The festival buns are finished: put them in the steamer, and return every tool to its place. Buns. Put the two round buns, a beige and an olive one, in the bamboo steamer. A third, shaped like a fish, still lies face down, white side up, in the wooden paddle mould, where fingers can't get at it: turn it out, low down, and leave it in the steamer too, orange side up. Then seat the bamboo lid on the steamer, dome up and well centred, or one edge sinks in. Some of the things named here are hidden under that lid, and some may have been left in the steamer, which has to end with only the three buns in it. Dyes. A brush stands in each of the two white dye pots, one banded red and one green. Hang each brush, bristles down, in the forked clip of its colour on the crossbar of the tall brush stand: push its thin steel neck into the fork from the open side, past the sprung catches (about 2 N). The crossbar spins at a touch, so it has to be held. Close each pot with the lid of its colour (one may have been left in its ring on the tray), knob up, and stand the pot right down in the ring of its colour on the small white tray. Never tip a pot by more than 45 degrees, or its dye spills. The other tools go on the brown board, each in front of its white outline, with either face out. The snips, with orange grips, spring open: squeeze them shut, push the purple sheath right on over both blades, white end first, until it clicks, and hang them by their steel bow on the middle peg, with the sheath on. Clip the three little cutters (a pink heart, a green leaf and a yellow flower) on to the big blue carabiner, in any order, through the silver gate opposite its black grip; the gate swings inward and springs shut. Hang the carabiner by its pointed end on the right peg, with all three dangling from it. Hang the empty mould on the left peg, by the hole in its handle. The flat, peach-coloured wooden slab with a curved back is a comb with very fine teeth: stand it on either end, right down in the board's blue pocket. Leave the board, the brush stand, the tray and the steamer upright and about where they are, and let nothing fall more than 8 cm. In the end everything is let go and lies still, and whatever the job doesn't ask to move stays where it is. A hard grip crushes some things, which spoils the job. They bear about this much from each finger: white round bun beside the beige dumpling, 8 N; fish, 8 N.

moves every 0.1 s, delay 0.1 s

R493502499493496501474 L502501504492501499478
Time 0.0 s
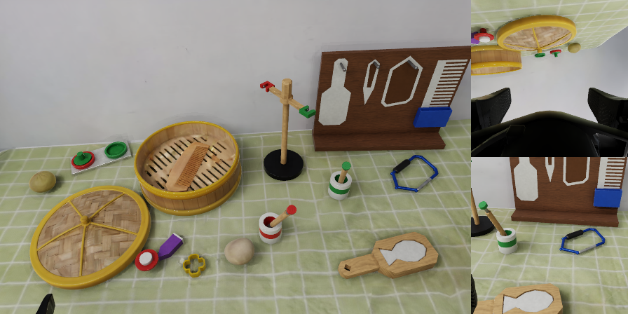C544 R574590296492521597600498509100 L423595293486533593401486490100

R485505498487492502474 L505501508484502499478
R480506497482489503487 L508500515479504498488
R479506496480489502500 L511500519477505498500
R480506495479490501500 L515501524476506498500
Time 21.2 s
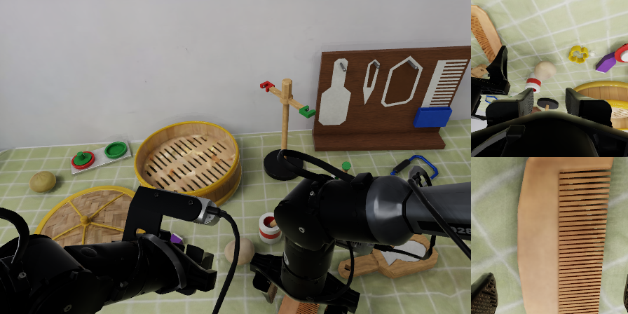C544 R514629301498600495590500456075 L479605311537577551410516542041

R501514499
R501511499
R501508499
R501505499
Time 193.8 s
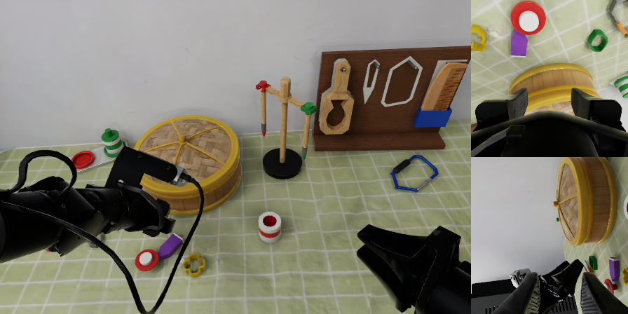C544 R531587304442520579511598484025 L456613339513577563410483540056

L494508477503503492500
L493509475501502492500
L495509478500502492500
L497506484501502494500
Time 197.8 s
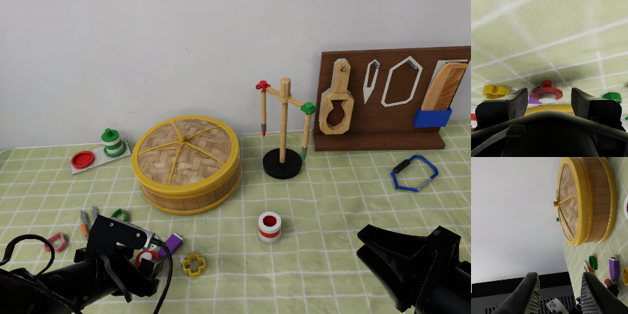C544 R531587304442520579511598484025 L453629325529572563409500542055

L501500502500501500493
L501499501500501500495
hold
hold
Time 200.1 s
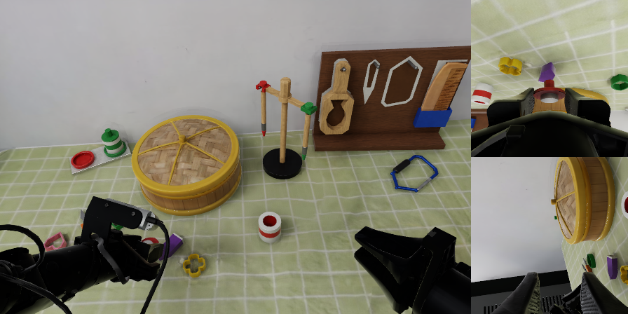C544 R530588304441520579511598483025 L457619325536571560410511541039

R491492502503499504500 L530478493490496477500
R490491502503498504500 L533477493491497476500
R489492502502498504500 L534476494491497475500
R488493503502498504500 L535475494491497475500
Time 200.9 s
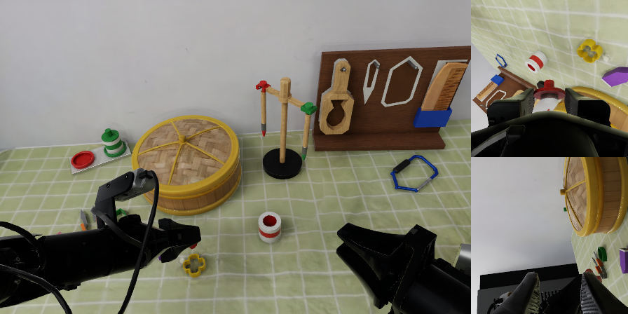C544 R525587305438516577507599485025 L476607321564558550425562524039

R487494502502497505500 L533473496491496474500
R488493503502498505500 L533473496491495474500
R489492503502498505500 L532474496491495474500
R490492503502498505500 L532476495490495475500
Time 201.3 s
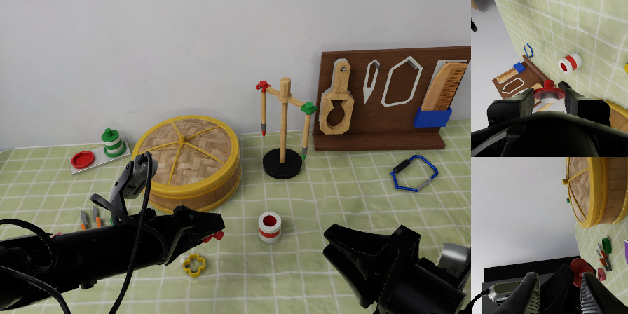C544 R521588306435514575505599486025 L486599320576544548444582513039

R490493503502498505500 L531478495490496475500
R491493503502499505500 L530479494489496475500
R494493503501500504500 L520486496492497483500
R495493503501500504500 L517488496493497485500
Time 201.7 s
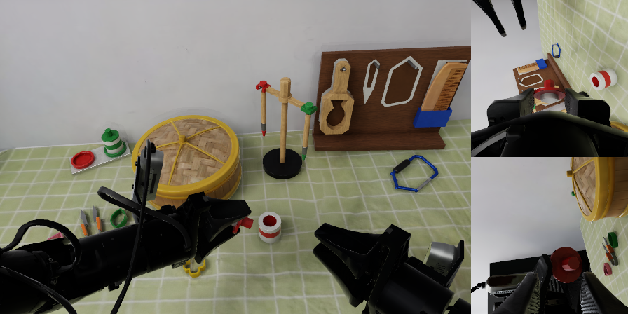C544 R518587306433511574502599486025 L496592318583529548466594502039

R495494503501499503500 L516490496494497486500
R495494502501499503500 L517489496494497485500
R495494501501499503500 L512492497495498488500
R497494502501500503500 L510495497495498490500
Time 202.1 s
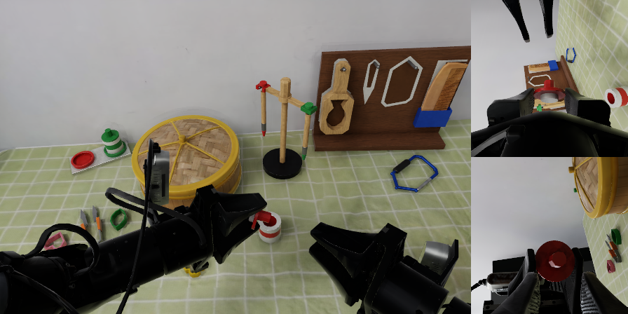C544 R517587306432510573500599486025 L502588317585520549480598495039

R497494503501500503500 L509498496496498492500
R497494502 L509499495496498492500
R497494502 L508500496496498493500
R498495502 L508500496497499493500
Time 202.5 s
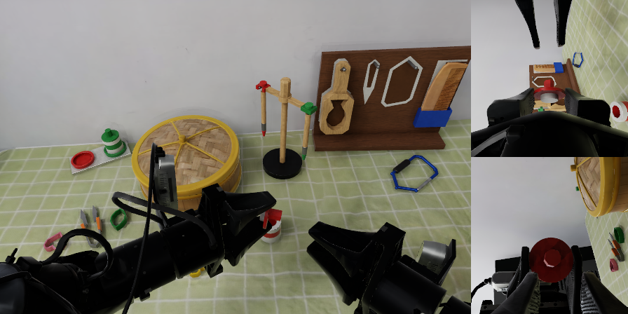C544 R517587306432509573499599486025 L505587317585515550489599490039

R498497502 L508500496497499494500
R498499501 L506500497498499495500
L503500498499499497500
L501500498
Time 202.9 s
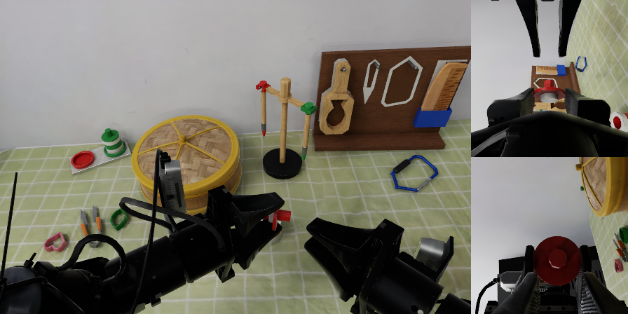C544 R516586307432508573498599487025 L507587316586511550495599487039

L500501498
L500501498
hold
hold
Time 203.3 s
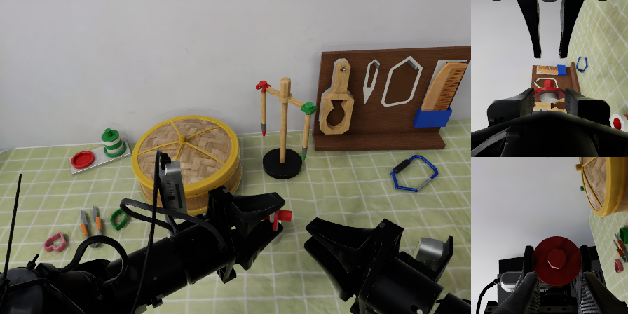C544 R516586307432508573498599487025 L508587316586511551496599486039

hold
hold
hold
hold
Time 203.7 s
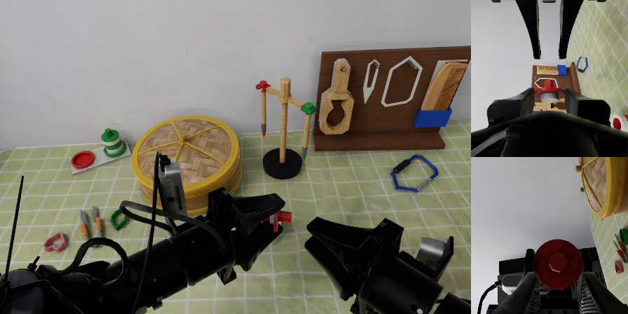C544 R516586307432508573498599487025 L508587315585510551496599487039

R494500505500499501495
R490500509500499501495
R489499509
R490499508
R492500508
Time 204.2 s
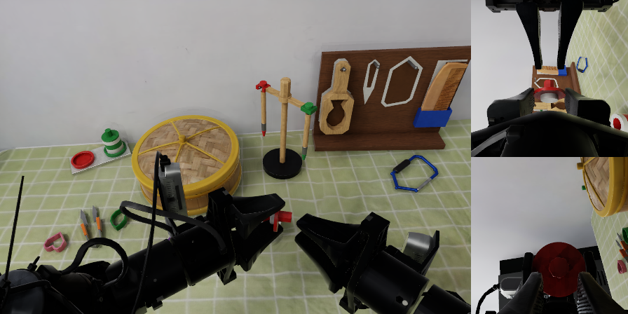C544 R513586309432508573497599487020 L508587315586510551496599487039

R493501508
R495500506
R496500505
R496500505
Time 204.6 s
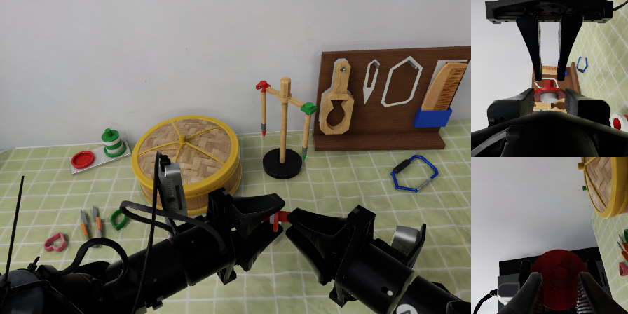C544 R511586312432507573497599487020 L508587315586510551496599487039

R495501506
R496500504
R498500502
hold
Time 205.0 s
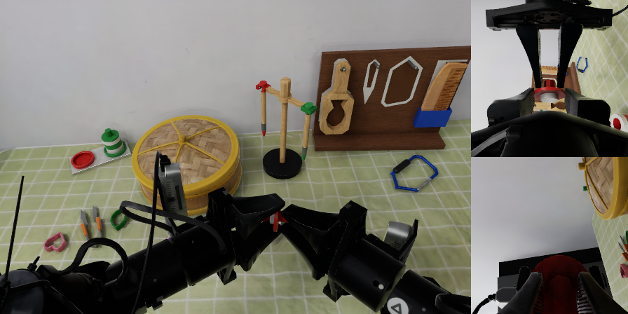C544 R509586313432507573497599487020 L508587315585510551496599487039

hold
hold
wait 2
R500500500500500500491
R500500500500500500491
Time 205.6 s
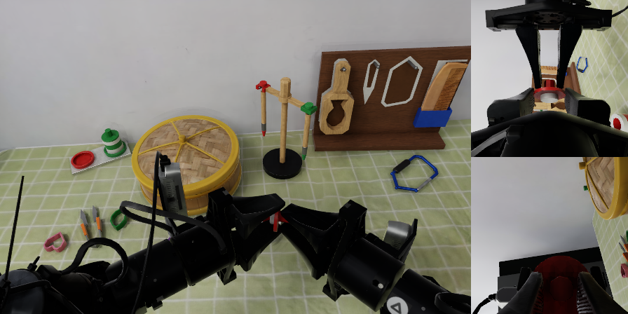C544 R509586313431507572497599487018 L508587315586510551496599487039

R500500500500500500489
R500500500500500500490
R500500500500500500491
R500500500500500500495
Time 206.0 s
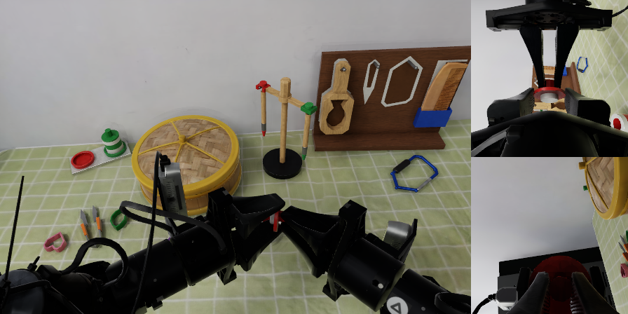C544 R509586313431507572497599487013 L508587315585510551496599487039

R500500500500500500495
R500500500500500500495
hold
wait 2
L500500500500500500514
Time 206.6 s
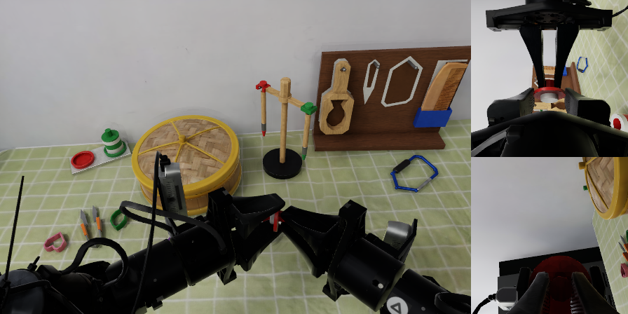C544 R509586313431507572497599487013 L508587315585510551496599487039

L500500500500500500514
L500500500500500500509
hold
hold
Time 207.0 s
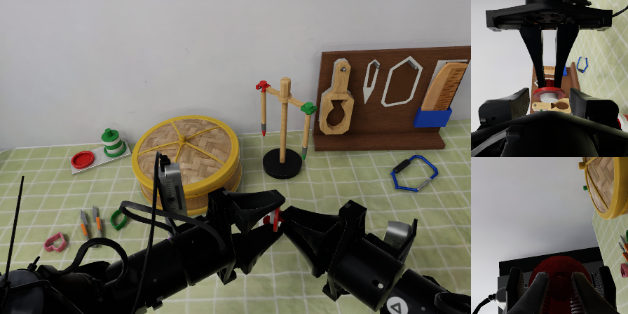C544 R509586313431507572497599487013 L508587315585510551496599487051

hold
R506503501501500496490 L488499493
R511506501502499492490 L476498486
R504511506504498485490 L469500484503500505515
R494515509505496479490 L470502485507500510515
R487517512506495475490 L479507493510500516508
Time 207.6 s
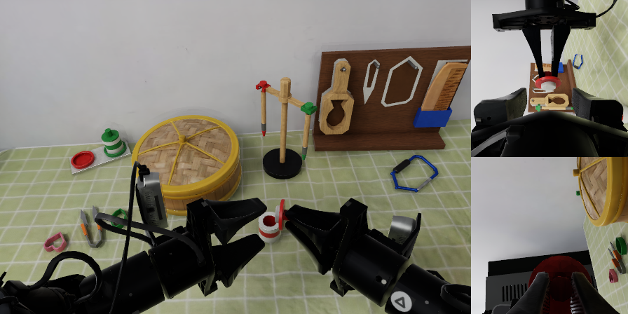C544 R511588315432512572506599489013 L501587312585512552493599487061

R484517514506494474490 L486513500511500521500
R486519514506494474490 L489516505511500523500
R487520513506493474490 L490516508511500523500
R489519513506493474490 L490513510512500523500
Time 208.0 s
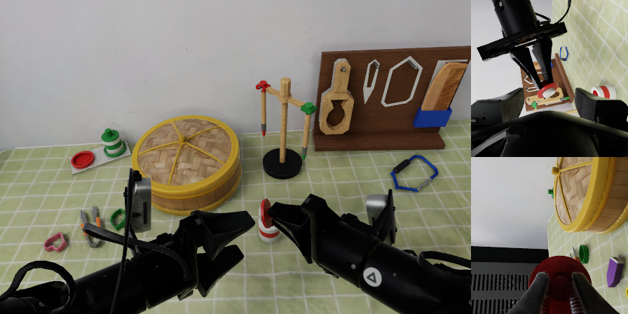C544 R506593320432525569532595497013 L496592311581525553473596497065

R490519513505492474490 L490511510513500522500
R491518512505491474490 L489509510512501523500
R493518512505491474490 L489508510512501523500
R494517511505490475490 L487507510511501523500
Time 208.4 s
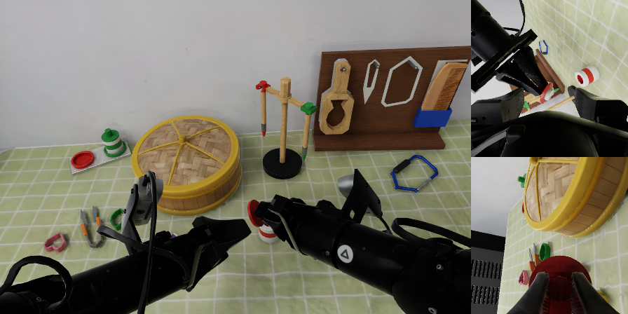C544 R502598324435539565556582507013 L492597313574538556450586508065

R496517511505490475490 L487508509511502523500
R497516511504489476490 L485507509511502523500
R499516510504488475490 L485506508511503523500
R501515510504488476490 L483504508510503523500
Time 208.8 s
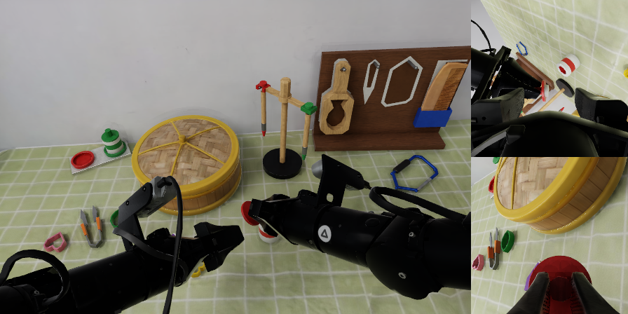C544 R500603328439552560574565519013 L488601315565549558431570518065

R502514509504488476490 L482503509509503523500
R503514509504487476490 L481502509508503523500
R504513509503487476490 L480502508509504523500
R506512509503486476490 L479501507508504524500
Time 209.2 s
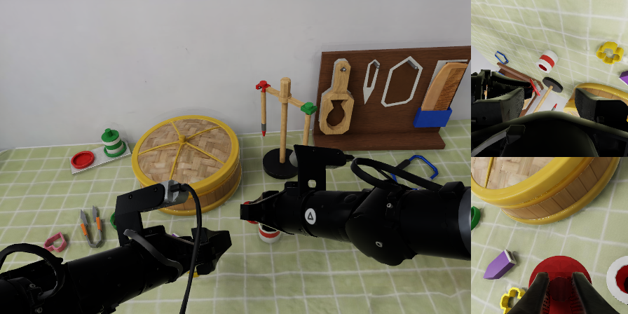C544 R500607332446564554584543533013 L482604317554559560417549526065

R508511508502486477490 L478500506508504524500
R509510507501486477490 L485497505505502516500
R510510507500486478490 L492496504504501509500
R511510506500486478490 L497494503503500503500
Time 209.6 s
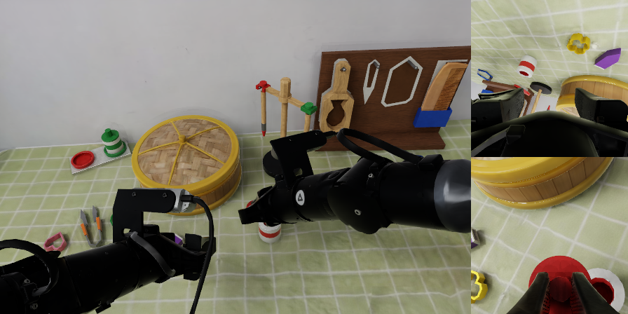C544 R502610335455575549585520548013 L477606318543566561410528533065

R513509506500485478490 L499493504
R510507503499489484490 L499493503
R507508501499494491490 L499494503
R504509499499497495490 L499495502
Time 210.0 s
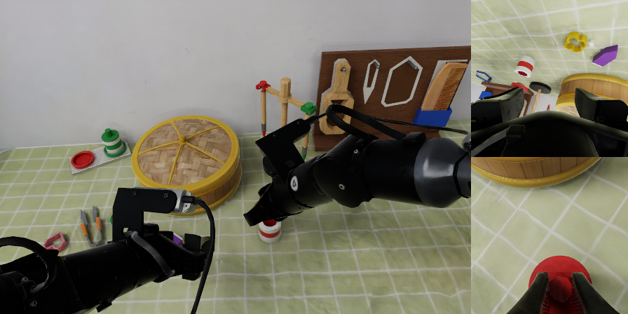C544 R505612337464583543580504560013 L476605318542566562409526534065

R503510499499499497490 L500497502
R503510499 L500498501
R502510499500499498490
R502509499
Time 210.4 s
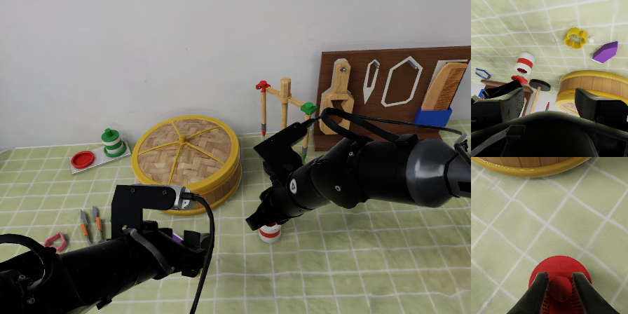C544 R506615337466584542579501562013 L476604319542566563409526533065

R502507498
R502505498
R502504498
R502503497
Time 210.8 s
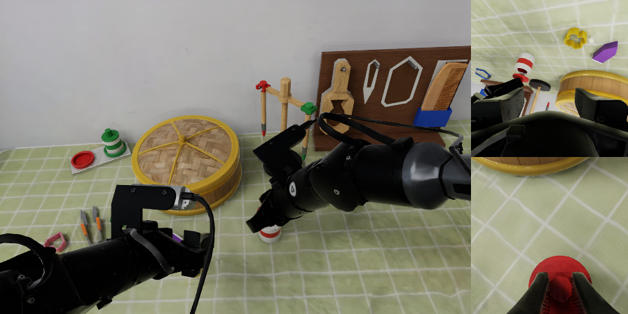C544 R506616338466584542578500562013 L476604319542566563409526533065

R502503498
R502503497
R502502498
hold
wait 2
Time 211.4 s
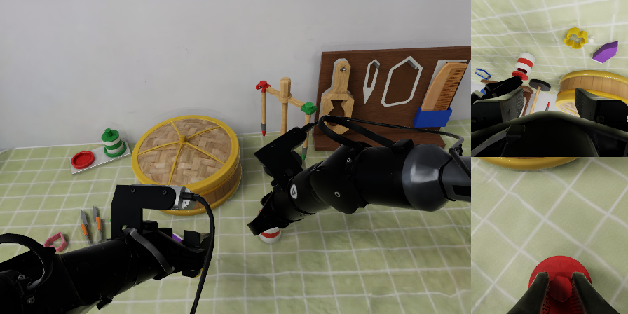C544 R506617337467585542578500562013 L476604319542566563409526533065

hold
R500502500
R500504500
R500506500
R500507500
R500507500
R500507500
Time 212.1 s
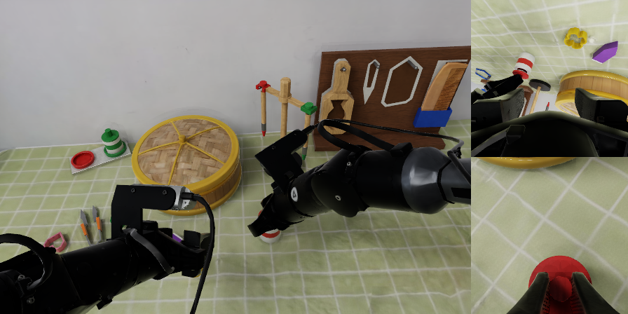C544 R506618337466584542578500562013 L476604319542566563409526533065

R500508500
R500509500
R500507500
R500505500
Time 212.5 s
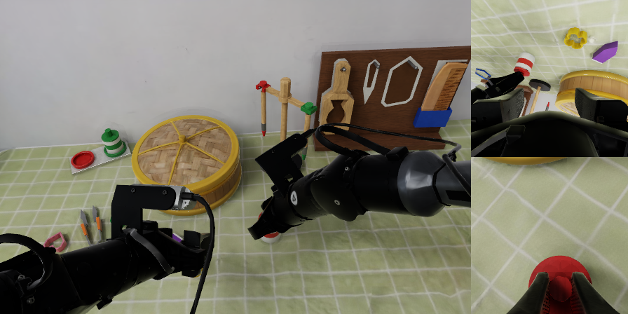C544 R506620337466584542579500562013 L476604319542566563409526533065

R500504500
R500503499
R501503499
R501503499
R500503499
R500503499
R501503499
R500503499
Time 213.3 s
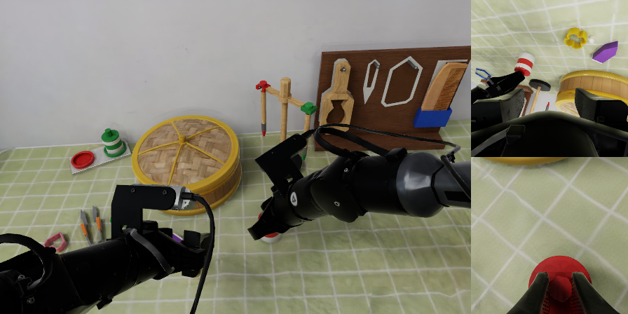C544 R506620337466584542578500562013 L476604319542566563409526533065

R500502499
R500502499
R500502499
R501502499
R501502499
R501502500
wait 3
R500502499499500500523
R500501499499500500523
R500501500499500500516
R500496501
R500496501
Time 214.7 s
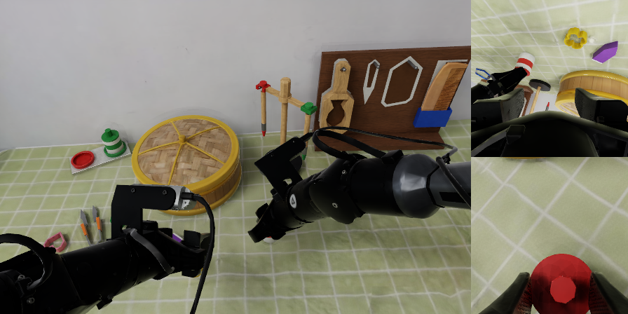C544 R506622337467585541578500562034 L476604319542566563409526533065

R500496501
R500496501
R505483498501500500524 L511502509502504502500
R510469495502501501524 L523504517504508504500
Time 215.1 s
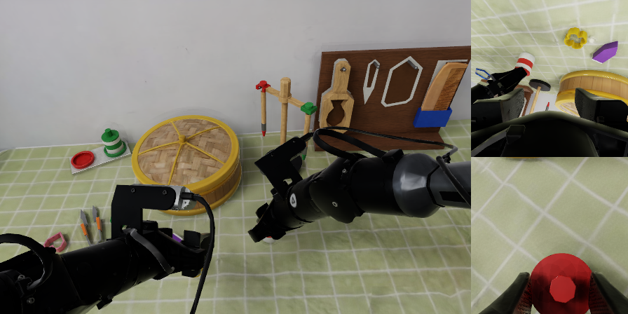C544 R506621337467585541578501562039 L477604319542566563409525534065

R509471496503501501513 L521505515503507504500
R517473500507503503500 L525508515504508505500
R527478503510505505500 L528511517504509506500
R536477506513506506500 L533514520506511507500
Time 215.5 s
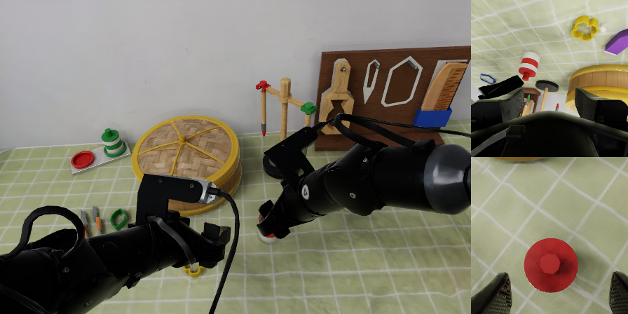C544 R512615335468584543580499560058 L483606324543566561411519542065

R526478507512504506500 L526511516505508505500
R525477508512505508500 L525510515505508505500
R528476507513505509500 L527511517505509506500
R534474508514506510500 L532513520505511507500
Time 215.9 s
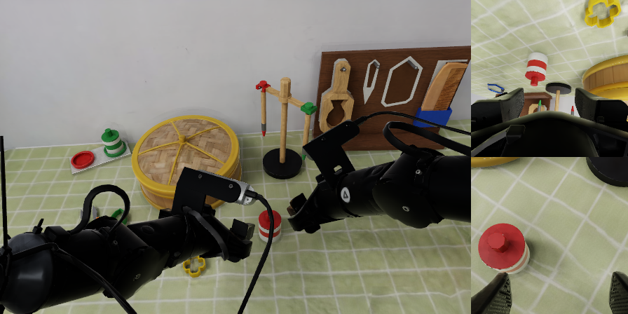C544 R523610336468578553584498554058 L492610329545566560415511552065

R525478507512504508500 L525511515504508505500
R525477507512504508500 L520509512504507504500
R529476506513505509500 L517508510503506504500
R535474506514506511500 L518508511503506504500
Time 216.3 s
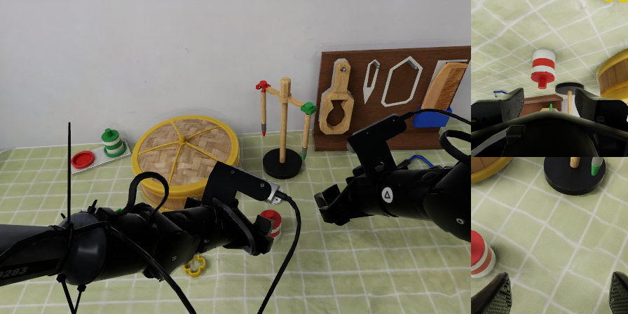C544 R534606338467570564588498547058 L500613333546567558420504560065

R524478505511504509500 L514507509503505503500
R523480499510502512500 L507506504501503502500
R526481494511501514500 L503505501
R525482492510501516500 L502504501
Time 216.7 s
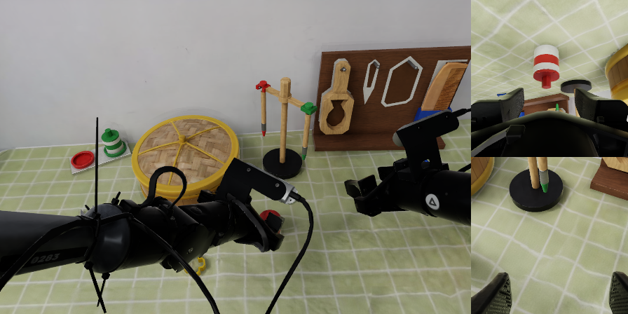C544 R546601339467560573592502540058 L504614336547567558423500564065

R519485488508499517500 L501504501
R513487487506498517500 L501505500
R510489486505497516500 L500504500
R505490487504497513500 L500503500
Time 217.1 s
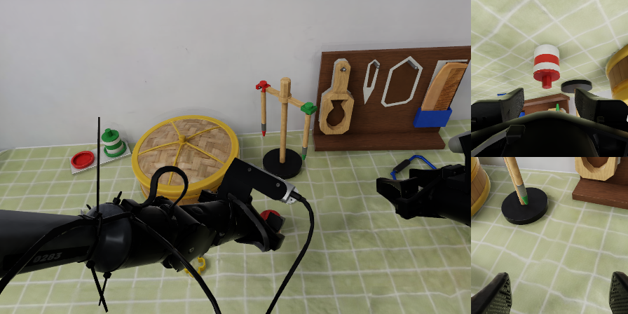C544 R555599336461549578592515537058 L504614336547567558423500564065

R503490489503497512500
R501491490502497511500
R500492491501497510500
R499493491501497509500
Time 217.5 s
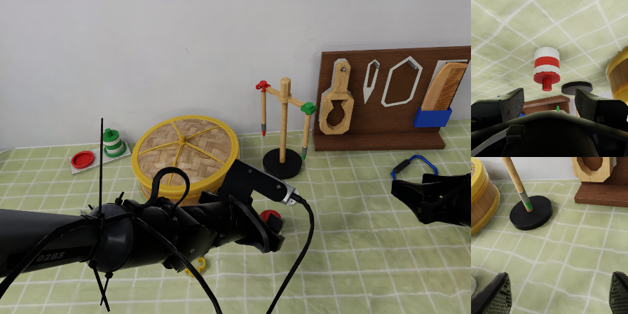C544 R559598334456544578590525537058 L504615335547567557423500564066

R500494491501497509500
R500494491500497509500
R498495493500497507500
R496496495500497505500
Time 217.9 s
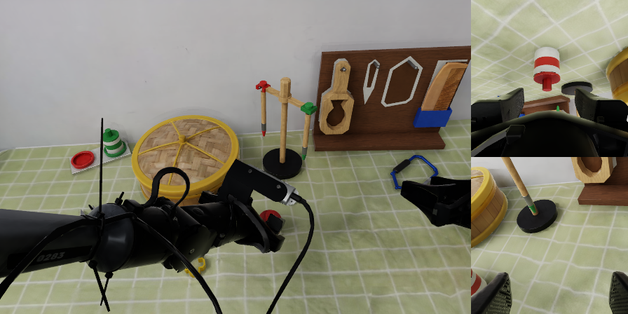C544 R561597332452540578587532537058 L504615335547567557423500564066

R494497496501497504500
R494498496501497503500
R494498497501497502500
R494498497501498502500
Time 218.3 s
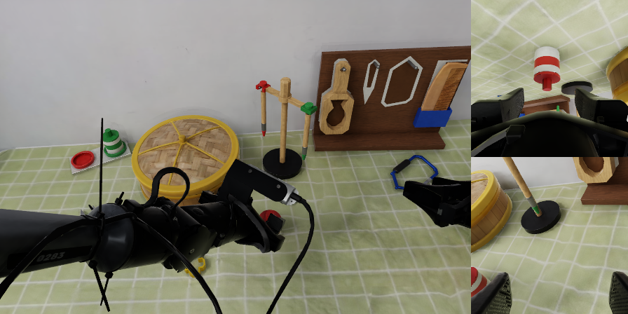C544 R561597331451539578586534537058 L504615336547567557423500564066

R495498498
R497499498
R498499500
hold
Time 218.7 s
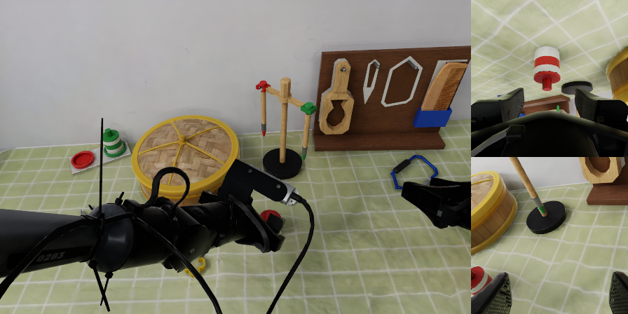C544 R560596331449538578585535538058 L504615336547567557423500564065

hold
hold
L502509503499500501500
L504517505497500503500
L504515505497500503500
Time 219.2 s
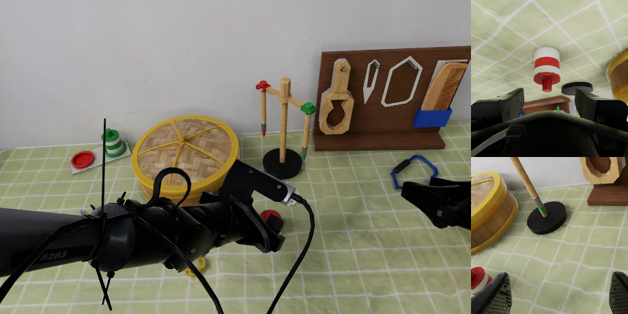C544 R560596331449538578585535538058 L505616336547568557423500564066

L504515504497500503500
L503515503497500503500
L502516502497500503500
L502515501497500502500
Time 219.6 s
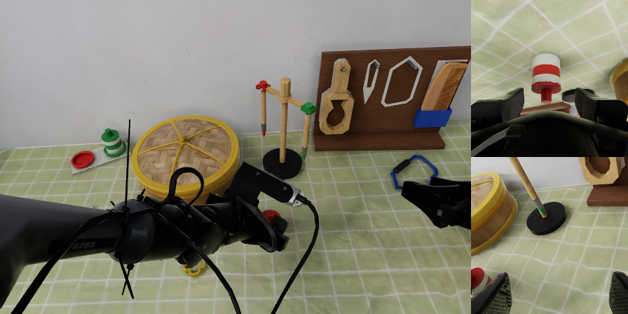C544 R560596331450538578585535538058 L506621338546569556423499564066

L501511500497500502500
L501509501
L502509501
L501510501
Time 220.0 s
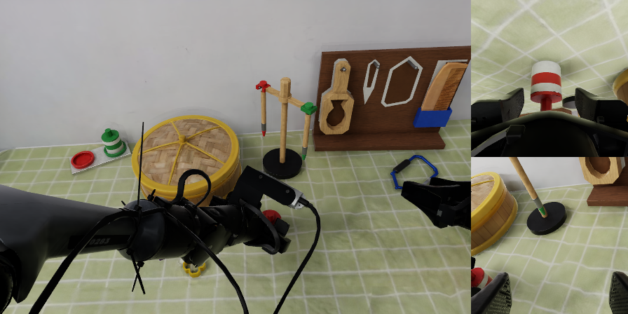C544 R560596331449538578585535538058 L507624339545571554423500564066

L501510501
L501506501
L501502501
hold
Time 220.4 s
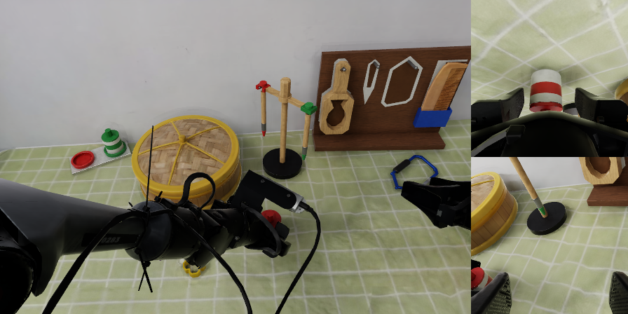C544 R560596331449538578585535538058 L507627339544572553423500564066

hold
L501499501500500500492
L501499501500500500492
L501500500500500500487
L500501499500500500491
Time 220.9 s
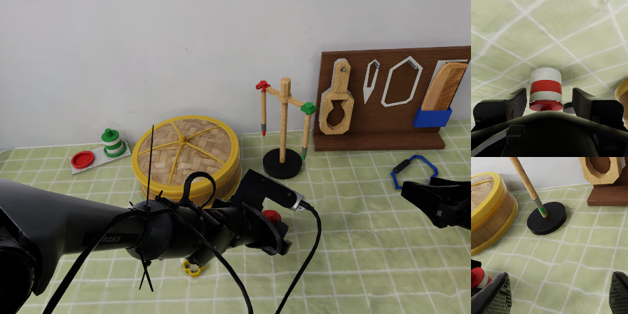C544 R560596331449538578585535538058 L507627339545572554423500564057

hold
hold
hold
hold
